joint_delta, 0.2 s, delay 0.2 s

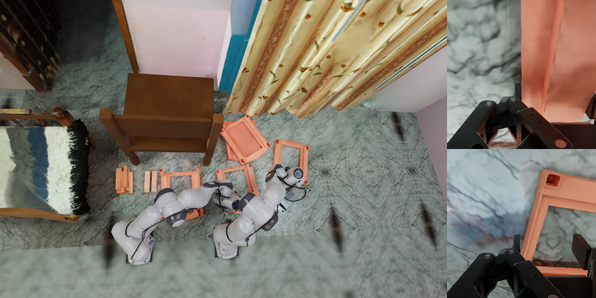R joints -10 10 -39 -130 12 150 32, 385 -745 172, 14 -16 -98, 99 0 14, 59. L joints -49 46 -23 -97 56 131 -117, 312 -305 19, 39 6 -92, -16 99 -1, 63. Camera -3 -4 1913, 33 -15 -93, -5 -99 14

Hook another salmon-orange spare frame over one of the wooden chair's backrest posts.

R500500500500500500500499 L546438446486402451602460
